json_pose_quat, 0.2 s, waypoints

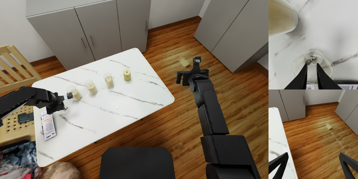R 613 -264 177, 85 -7 -53, 0 -99 12, 99. L 471 435 41, 12 -3 -99, -91 -41 -10, 17. Base. Camera 217 23 686, 50 0 -87, 0 -100 0
{"right": {"position": [0.613, -0.264, 0.177], "rotation": [0.054, 0.874, 0.028, 0.483], "gripper": 0.099}, "left": {"position": [0.471, 0.435, 0.041], "rotation": [0.021, -0.838, 0.543, -0.059], "gripper": 0.017}, "base": [0.000, 0.000, 0.000]}

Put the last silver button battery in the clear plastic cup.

{"left": {"position": [0.470, 0.435, 0.040], "rotation": [0.021, -0.837, 0.543, -0.058], "gripper": 0.016}}
